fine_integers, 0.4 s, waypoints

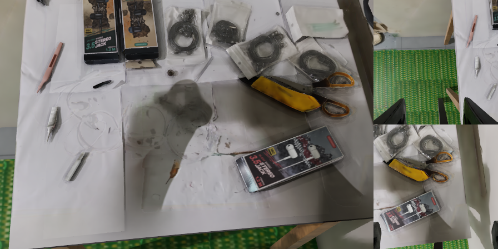R 271 -347 295, 42 2 -91, -8 -100 -5, 98. L 274 359 317, 47 1 -89, 3 -100 0, 50. Camera 5 -2 713, 39 -6 -92, -3 -100 5
27125,-34669,29509,-30311,1345,-6604,9820,27383,35906,31669,-30455,-413,-7515,5031

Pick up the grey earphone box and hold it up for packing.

26216,-31641,20509,-28436,10416,-2598,9820,27383,35906,31669,-30455,-413,-7515,0
